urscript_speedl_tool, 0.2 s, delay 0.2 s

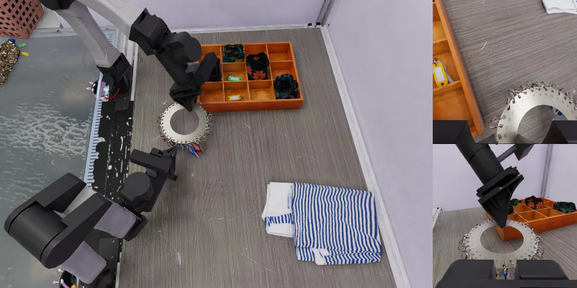R -122 761 365, 34 7 94, 94 0 -34, 1. L -80 743 511, 48 83 -29, -34 -13 -93, 26. Camera 832, 0 89 45, 100 0 0

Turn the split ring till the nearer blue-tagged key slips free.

speedl(in_tool([-0.013, 0.000, -0.017, -0.01, -0.04, 0.01]), a=5) # right
rq_move(204) # right
speedl(in_tool([0.000, 0.000, 0.000, 0.00, 0.00, 0.00]), a=5) # left
rq_move(255) # left
